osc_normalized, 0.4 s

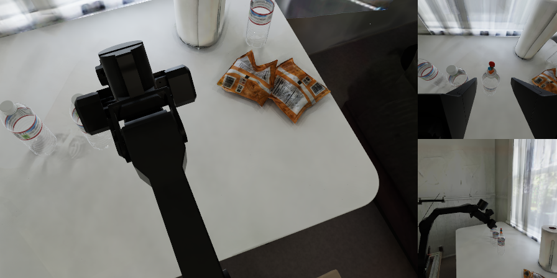R 516 1 277, 77 0 -64, 0 -100 0, 50. Camera 141 8 815, 39 -16 -91, -36 -93 1

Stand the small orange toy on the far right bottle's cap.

done
